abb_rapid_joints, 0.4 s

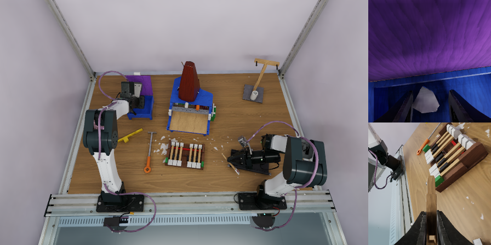R joints -11 90 30 -56 -70 -70, 164 -176 90, 3 95 -31, 67 -25 -70, 9. L joints -3 119 76 -7 3 4, 525 269 44, 64 -8 -76, -14 -99 -1, 34. Camera -146 26 968, 50 0 -87, -1 -100 -1
T_ROB_R: MoveAbsJ [-11.0,90.0,29.9,-56.4,-70.0,-70.3], vmax, fine, tool0;
T_ROB_R: g_MoveTo 9.3;
T_ROB_L: MoveAbsJ [-3.0,119.3,76.3,-6.6,2.7,4.3], vmax, fine, tool0;
T_ROB_L: g_MoveTo 34.0;

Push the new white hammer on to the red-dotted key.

T_ROB_R: g_MoveTo 0.0;
T_ROB_L: MoveAbsJ [-1.4,118.8,75.7,-8.4,12.9,15.7], vmax, fine, tool0;
T_ROB_L: g_MoveTo 33.9;
